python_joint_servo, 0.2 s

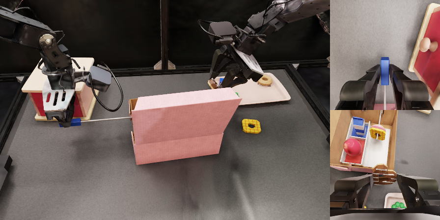R joints -42 0 32 36 36 -80, 212 -116 113, -1 54 -84, 98 18 11, 42. L joints 35 -7 42 2 56 30, 154 252 70, 0 0 -100, 100 8 0, 14. Camera -314 55 530, 73 -6 -69, -8 -100 0
right.servo_j([-0.725, 0.005, 0.561, 0.635, 0.631, -1.402])
right.gripper.move(0.042)
left.servo_j([0.606, -0.129, 0.729, 0.032, 0.969, 0.527])
left.gripper.move(0.014)

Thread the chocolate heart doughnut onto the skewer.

right.servo_j([-0.673, 0.035, 0.600, 0.994, 0.497, -1.576])
right.gripper.move(0.000)
left.gripper.move(0.000)
